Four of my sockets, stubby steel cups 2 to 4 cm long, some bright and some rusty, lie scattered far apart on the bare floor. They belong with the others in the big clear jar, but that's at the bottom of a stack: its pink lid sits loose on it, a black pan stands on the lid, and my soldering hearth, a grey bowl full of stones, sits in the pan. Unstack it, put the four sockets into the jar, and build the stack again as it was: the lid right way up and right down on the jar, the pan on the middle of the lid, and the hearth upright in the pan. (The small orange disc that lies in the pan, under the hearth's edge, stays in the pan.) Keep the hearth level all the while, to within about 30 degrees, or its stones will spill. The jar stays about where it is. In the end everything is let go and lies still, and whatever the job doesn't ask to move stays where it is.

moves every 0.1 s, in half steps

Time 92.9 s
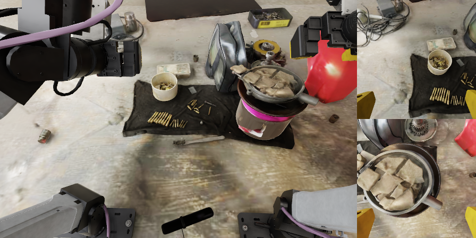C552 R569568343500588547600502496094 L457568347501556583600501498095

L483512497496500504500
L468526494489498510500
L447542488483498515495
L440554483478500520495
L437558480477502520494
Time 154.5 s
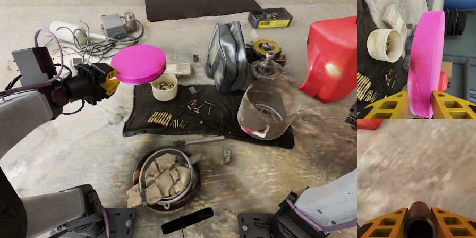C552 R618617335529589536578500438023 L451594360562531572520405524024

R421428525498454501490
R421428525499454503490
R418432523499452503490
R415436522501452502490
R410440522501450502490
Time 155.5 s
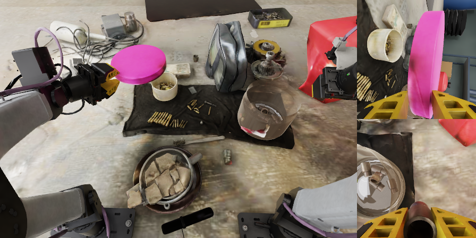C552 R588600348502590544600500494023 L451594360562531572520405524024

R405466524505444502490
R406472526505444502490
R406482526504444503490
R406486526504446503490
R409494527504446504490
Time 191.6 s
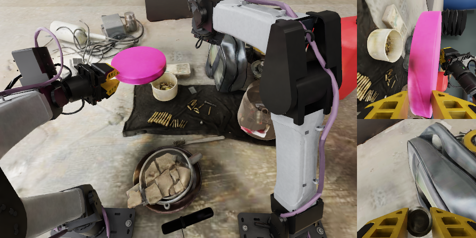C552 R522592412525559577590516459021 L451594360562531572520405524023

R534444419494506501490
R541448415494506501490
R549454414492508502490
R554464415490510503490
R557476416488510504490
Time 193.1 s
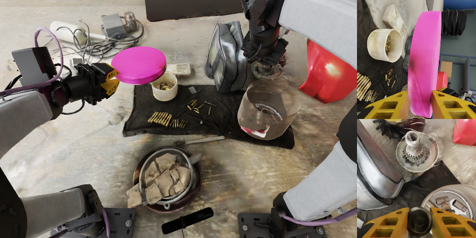C552 R555591371536580548578503437021 L451594360562531572520405524023

R552530425481512512490
R551534428482512513490
R543548439484510512490
R536562447486506512490
R519574466491502509490
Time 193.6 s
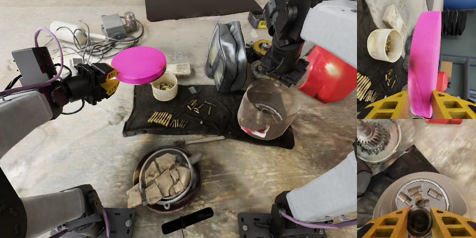C552 R566601359536587534571498429021 L451594360562531572520405524023

R509578487498498505490
R500576504504496504490
R498568514509496505490
R500548518511496504490
R500544518508496503490
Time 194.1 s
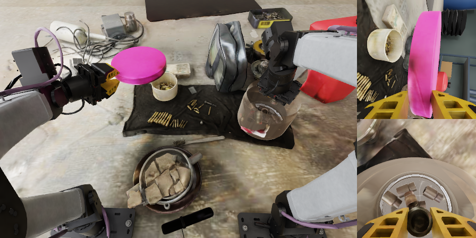C552 R568615357535588532570498429021 L451594360562531572520405524023

R499542516506496504490
R499544512
R499540507
R498534505
R497524504
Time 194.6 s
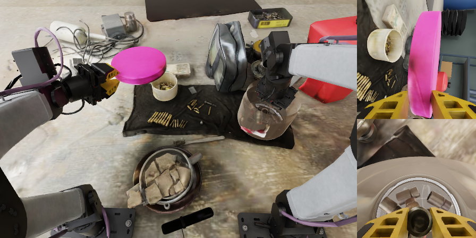C552 R568621359534588534571500429021 L451594360562531572520405524023

R496524502
R498524501
R497528499
R499530498
R496524497498498501514
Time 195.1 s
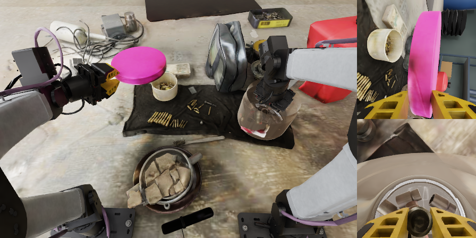C552 R568624360534587535571500429021 L451594360562531572520405524023

R496518497498498501514
R496512497500498500512
R497510495
R496512493
R498512492
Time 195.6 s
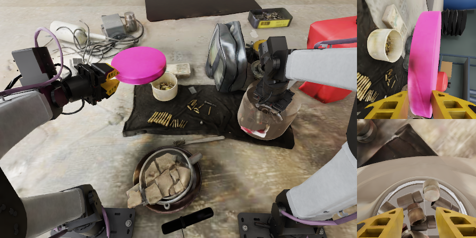C552 R568624360534587535571501429033 L451594360562531572520405524023

R497512490
R497512490
R497512490
R497512490
R497512490
R498510492
R498504496
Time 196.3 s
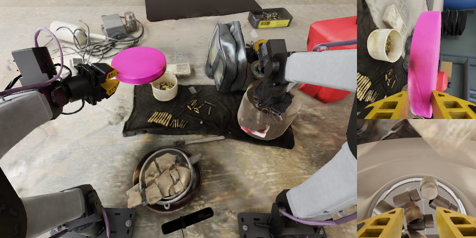C552 R568626359534588534571500429033 L451594360562531572520405524023

hold
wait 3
R496474497 L524498495498502501490
R495448494 L549494491496506502490
R494418492 L564494489495506503490
R491392495 L563494487493504504490
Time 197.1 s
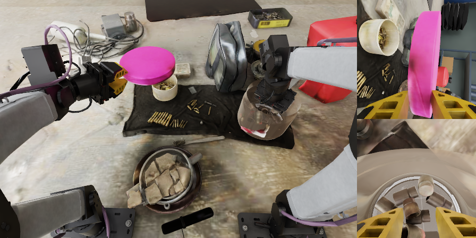C552 R568621359534588534571500429033 L459593359566532568522405523023

R490388494 L553498490491500504490
R497396479498502505500 L551500490489498505490
R506406466495504509500 L556500492489500505490
R509422464495504512500 L547494495491498504490
R527436455496508520500 L552488497493498504490
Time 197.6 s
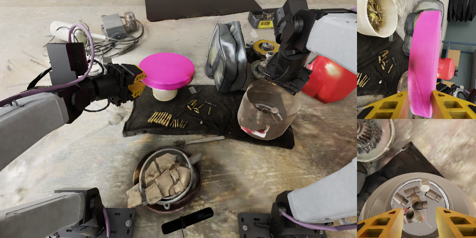C552 R569603358532588536570504429033 L471594356568538562526408528023

R541450451498510528500 L559482498496498504490
R554462447502510532500 L573478495496500504490
R553466449508506534500 L573476495496500506490
R549468456517502534500 L572478498496498506490
R547474459519500533500 L572484500496496506490
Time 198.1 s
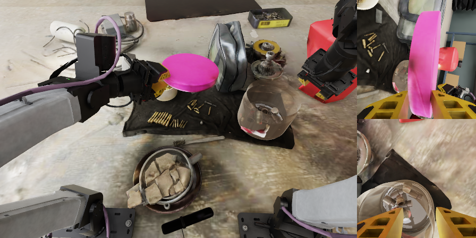C552 R584597348521591536559518421033 L488591353572541556531409527023

R543480461522498531500 L572492500494496505490
R542484464526498530500 L572492500496494504490
R541484466530496525500 L572488502497494504490
R542478473535496521500 L575484503499496503490
R530474488534492515500 L574482506501496502490
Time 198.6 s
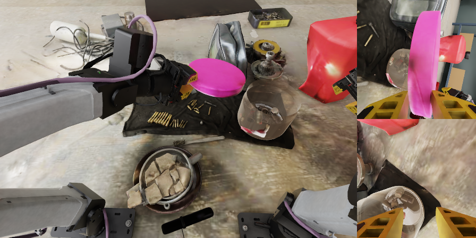C552 R598596338510588546547537420033 L506591349573546550536411529023

R517474498531490509500 L576480505501496502490
R500478509522488505500 L578478504503496501490
R490480512517490503500 L580476503504496500490
R490482512513492500500 L580478503504496500490
R493484508512494501500 L580480505504498500490
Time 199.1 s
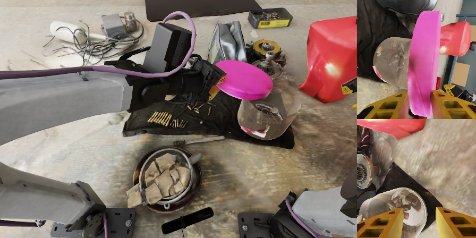C552 R600595338507584554548545424033 L523590347574549546540413528023

R494484505509496500500 L582480504
R494484505509496500500 L582478504505498497490
R494486505509496500500 L581480502505498497490
R494486505509496500500 L575482503504498496490
R496486504507496501500 L559484507504496496490
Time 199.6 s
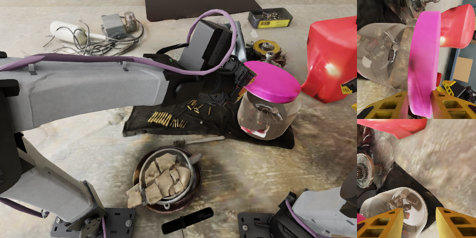C552 R600594338506584554548545425033 L539589345576549543542413525023

R496484504507498501500 L547492510504496496490
R496484504507498501500 L540496514505494497490
R496484504507498501500 L537498513504494496490
R496484504507498501500 L535496512504496496490
R496486504507498501500 L530492512504496496490
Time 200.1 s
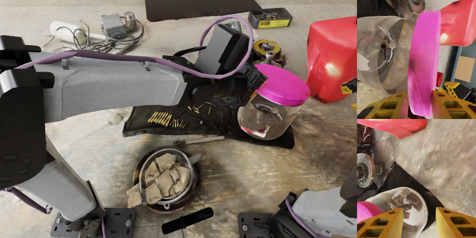C552 R600594338506583555548546425033 L545592345576550542543413525023

R496486504506498499500 L526488512506496495490
R497488504 L521490512506494495490
R499488503 L519494511506494495490
R499490503 L520500513504494496490
R499490503 L520502513504496496490
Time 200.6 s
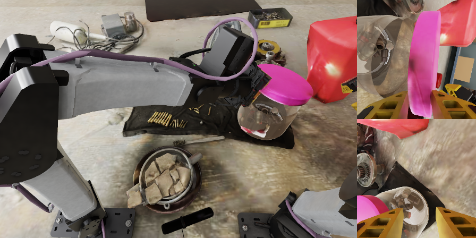C552 R599594338505583555548546426033 L547593346576549543542413525023

R499490503 L515500513503496496490
R499490503 L513492509504496496490
R499490503 L511488508504496496490
R499492503 L511486508504496496490
R499492503 L510488506504496496490
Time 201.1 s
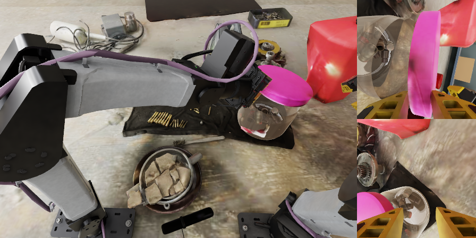C552 R599593338505583556549547426033 L548594346576549543542413525023

R501494502 L510488506503496496490
R502496504 L510488506503496496490
R502496504 L510490506503496496490
R502496504 L510490506503496496490
R501496502 L508490507503496496490
R501496502 L510490506503496496490
R501496502 L510490506503496496490
R501496502 L510490506503496496490
R502496504 L510490506504496498490
R501496502 L508490507504496498490
R501496502 L507490505504496498490
R501496502 L505492506
R501496502 L506494504
R501496502 L506494504
R501496502 L506494504
R501496502 L504494504
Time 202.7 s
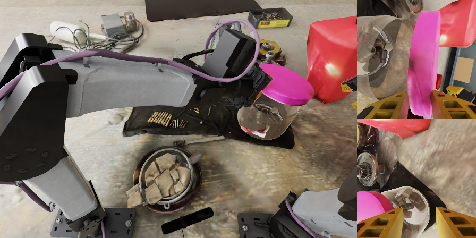C552 R599593338505582556549547427033 L549593347576548544542412524023

R501496502 L505494506
L504494504
L504494504
L504494504
L506494504
L506494504
L504494503
L504494503
L504494503
L504494503
L504496503
L504494503
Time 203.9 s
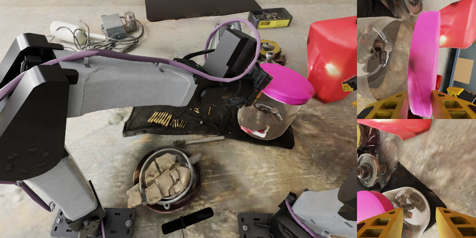C552 R599593338506582557549547427033 L549593347576548544542412524023

L504496503
L504496503
L504496503
L504496503
L504496503
L503496501
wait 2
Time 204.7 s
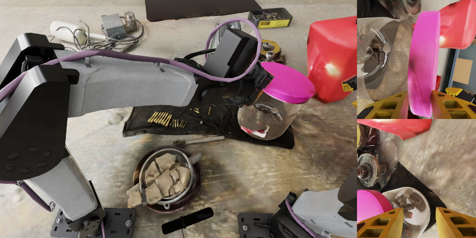C552 R599593338506582557549547427033 L549592347576547545541412524023

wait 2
L504506500501500497490
L509514500
L509528500
L504544500
L497554499498500505490
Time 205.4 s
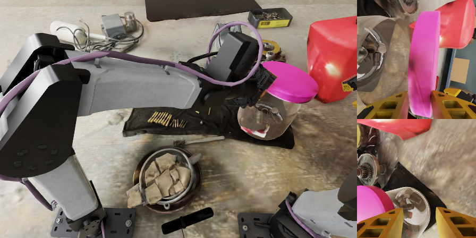C552 R599593338506582557549547427033 L551594348577545546539411523023

L494562496495500507490
L485552492496500506490
L478542486
L471530483
L469516482
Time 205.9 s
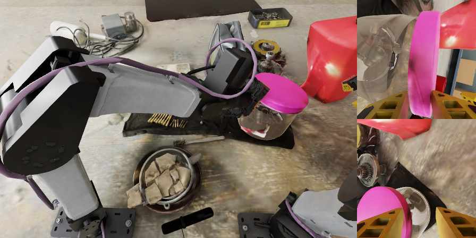C552 R599593338506582557549547427033 L550602347575548545541412525023

L466500481
L461498479
L466510481505500493490
L471524486509500487490
L478534491513500480490
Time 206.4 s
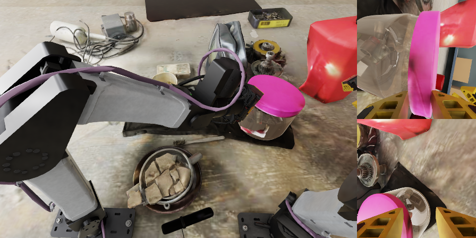C552 R599593338506582557549547427033 L546604344578542547536409521023

L481536494514500478490
L486536494514500478490
L491534495512502479490
L492522497508502485518
L492512497503502492518
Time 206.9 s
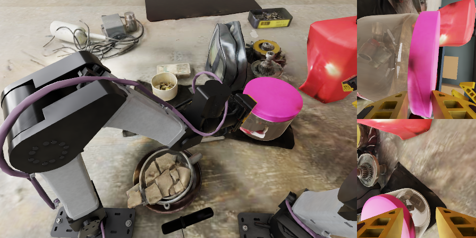C552 R599593338506582557549547427033 L545609343582529549525404514024

L493506495501502497516
L492510493
L490516494
L488518495
L481520489497502504510
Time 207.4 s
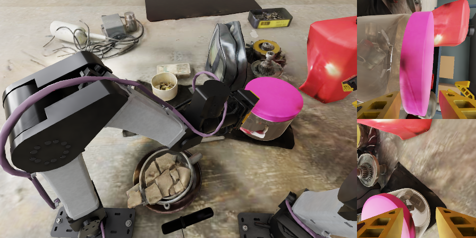C552 R599593338506582557549547427033 L545607344583526550522403512042

L475520486497502504510
L468520480496502504511
L466514481497502504506
L468504480
L471498481
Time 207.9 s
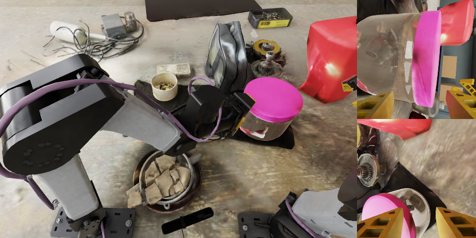C552 R599593338506582557549547427033 L542610341582527550524404513054

L471498483
L471500483
L471502483
L476504487
L481504489
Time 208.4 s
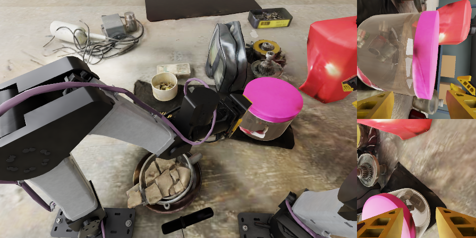C552 R599593338506582557549547427033 L539609340582527550523404513054

L485506492
L485506492
L485506492
L485506492
L485506492
L487504495
L492502497
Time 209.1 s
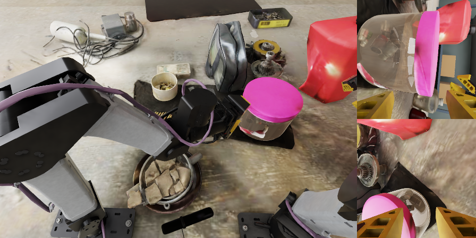C552 R599593338506582557549547427033 L538609339583527550523404513054

L496504500
L496506497
L496506497
L497506499
L497506499
L497506499
L497506499
L497506499
L497506499
L497506499
R478504491498488505500 L474506488
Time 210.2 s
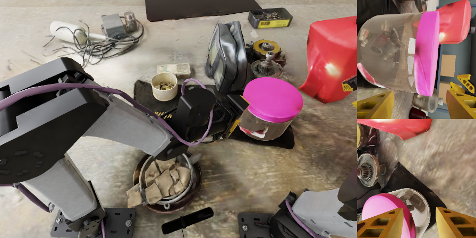C552 R599593338506582557549547427033 L538609339583527549523404513054

R454506483495476509500 L450504480499498503500
R426510472491464513500 L428498489499490503500
R409512465488458517500 L423490507502484499500
R399514458487454520500 L423490525502478499506
R392518457486450520500 L421498534499476503506
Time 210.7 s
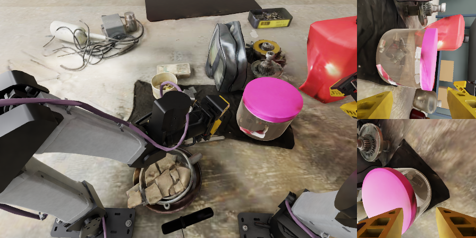C552 R588593334490584554560548436033 L523608338579527555522404515058

R389520456485450523500 L421498539499474503506
R388522455483450524500 L420496542499472503500
R388522450481450525500 L419500540497470504505
R389524447481452525500 L419504540497470504500
R389522446478452524500 L417504539497470504505
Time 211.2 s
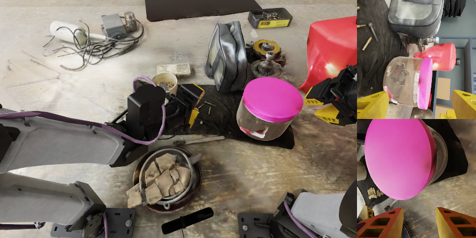C552 R573594330470585544571550451033 L508605345570525567519403517066

R389522443478454524500 L415504540495470503500
R391520442478456524500 L417504539495470503505
R393520441477458525500 L418502538495472503500
R396520442477458525500 L418506536495472503505
R397520441477458525500 L418508536495472503500
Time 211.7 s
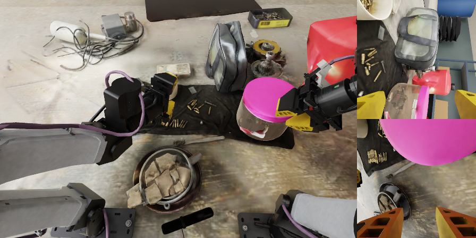C552 R553597323451584523579554471033 L489603355553525581514403521073

R402522441476460523500 L421506534495474503500
R404522440475462521500 L423504534495476503500
R405524442475464521495 L423502534496476502506
R409526442472466520495 L426498534496476502506
R413532445471470519500 L426494536498478501506
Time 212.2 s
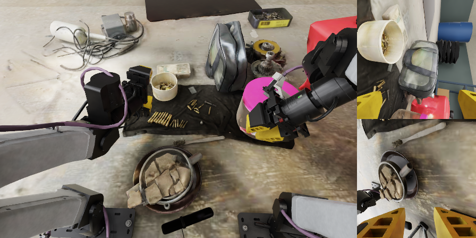C552 R537601316441581502580559487029 L472603361537527589511404525080

R418536451470472517500 L427490538498478501500
R428552458472478516500 L427482543501478502505
R436562465475482512500 L429478546503478501500
R453574472480490510500 L429482546501478502505
R463580478484494508500 L426486545500478500500
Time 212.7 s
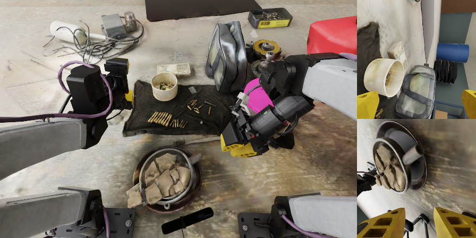C552 R523612309437576481577563496029 L454602368519528594505404527087

R469584482487498506500 L428484544501478502500
R468578485489498505500 L434484543501480502500
R473558486491500504500 L452486535501486502500
R471546487493502504500 L461488530501488502505
R472538485493502504500 L467488528501490502505
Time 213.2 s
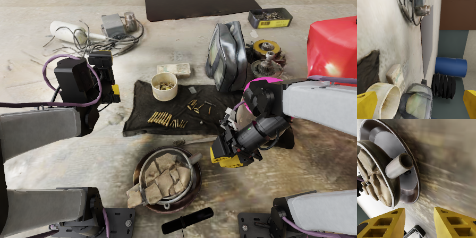C552 R518624308437575479577564497029 L442600374507528596502404528091

R473536477490502503500 L469490527501490502500
R479532479487502502500 L472490525501490502500
R483528479487504502500 L478492522501492502500
R488524479487502500500 L483490520501494502500
R490522476487502500500 L483490520501494502500
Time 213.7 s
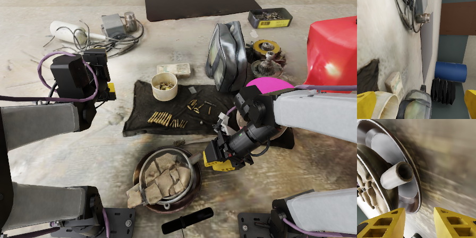C552 R514628308436574480576565498029 L438600376504528596501404528093

R489522474485502501500 L483490520501494502500
R489524470485502501500 L483492520501492502500
R489524470485500501500 L482494518500492500500
R493518472485500501500 L486494516500494500500
R497514475487500500500 L487494515
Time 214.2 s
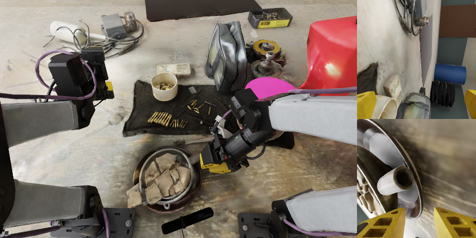C552 R512630307436574480576565498029 L436599377502528596500404528093

R501512475487502500500 L490494516
R502512472486500498500 L494496514
R502510472486500498500 L494494514
R502510472486500498500 L494494514
R502510472486500498500 L494494514
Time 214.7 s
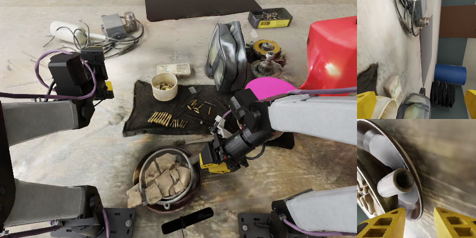C552 R512631307435574480576565497029 L436600377502528596500404528093

R503510474487500500500 L494494514
R502510472487498500500 L494494514
R502510472487498500500 L494494514
R504510471486498498500 L494494510
R504510471486498498500 L496496504
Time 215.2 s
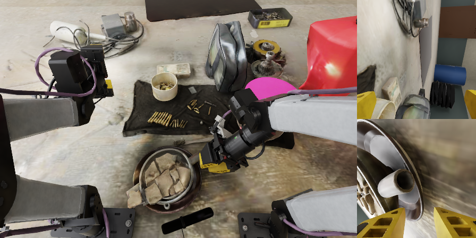C552 R511631308435574481575566497029 L435599378501528596500404528093

R504510471486498498500 L496500502
R504510471486498498500
R504510471486498498500
R503510474487500500500
R503506479488500499500
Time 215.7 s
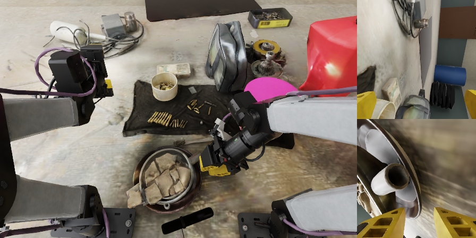C552 R512632305436573478576565495029 L435599378500528596500404528093

R503502487493500499500
R501500493
R501500493
R500500496
R500500496
R490510489
R481518485
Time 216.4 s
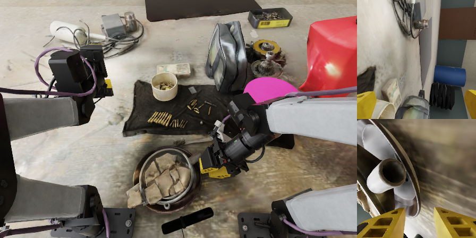C552 R511632304436573476576565494029 L435599378500528596500404528093

R481520485496500500500
R482518495498504501495
R482516504499504503495
R482516504
R482516504
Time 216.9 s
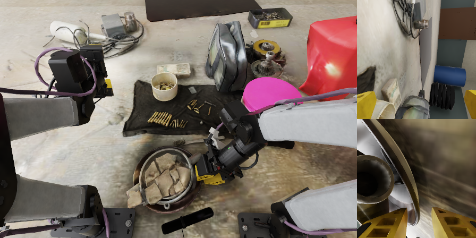C552 R509636301437573473576564493025 L435599378500528596500404528093

R482514504503504501489
R483512506504504503489
R486510507504504503495
R491508509504504500495
R494504510504504500495
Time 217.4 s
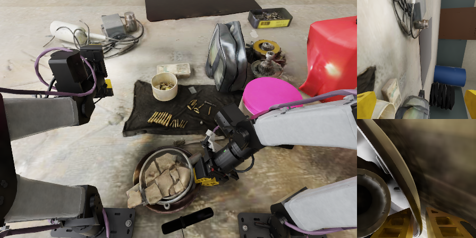C552 R506638301436572474576565493010 L435599378500528596500404528093

R495502509
R499502507
R501504506
R500504504
R500502504
R500502504
R501502506
R501502506
R501502506
R501502506
R501502506
R501502506
R502502504
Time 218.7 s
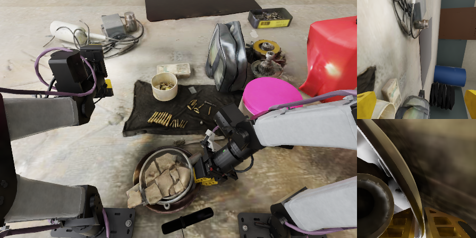C552 R506638301436572475576565492009 L435599378500528596500404528093

R502502504502500499491
R502502504502500499491
R502502504501502497495
R502502504
R502502504
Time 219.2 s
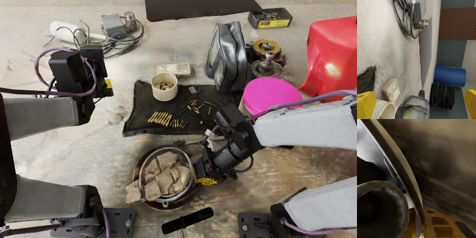C552 R505638301435572475575565494005 L435599378500528596500404528093

R504502503
R502484504
R502466504500502500496
R489436510503500510496
R475406512503498523496
R456384515505494538496
R441370520509492549496
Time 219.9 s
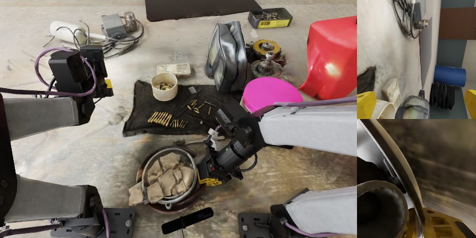C552 R508635299441576474580559492005 L435599378500528596500404528093

R433366526512490556496
R428364522511488564496
R434370515507488559496
R442374509505488555496
R447372506505490551496
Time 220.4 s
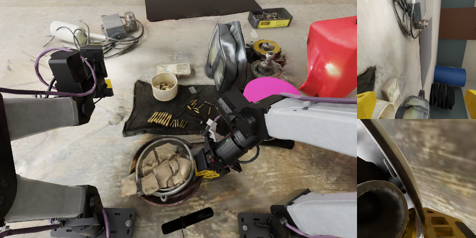C552 R506626301436573475576564494005 L435599378500528596500404528093

R452366506504490549496
R455346504505490547496
R453358505505490547496
R456346502505492547496
R467336505504496545496
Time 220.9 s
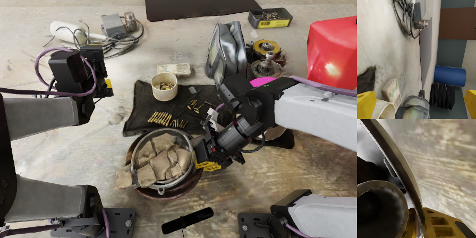C552 R505615302436573475576565493005 L435599378500528596500404528093

R469352504503496543496
R475338512503502543496
R488348521505510542496
R502348530504516540496
R511366546507524541496
